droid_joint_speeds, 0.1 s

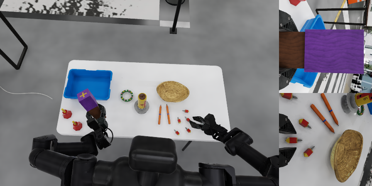R joints -11 -81 53 -104 -54 0 14, 412 -304 53, 49 51 -71, 72 -69 0, 31. L joints 150 113 88 -118 52 -47 90, 397 348 156, 81 46 -36, 54 -82 17, 65. Camera -26 35 1298, 44 3 -90, 9 -100 1

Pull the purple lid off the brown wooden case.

[0.00, 0.00, 0.00, 0.00, 0.00, 0.00, 0.00, 0.70, 0.09, 0.20, -0.11, 0.28, -0.73, 0.16, 0.00, 0.52]
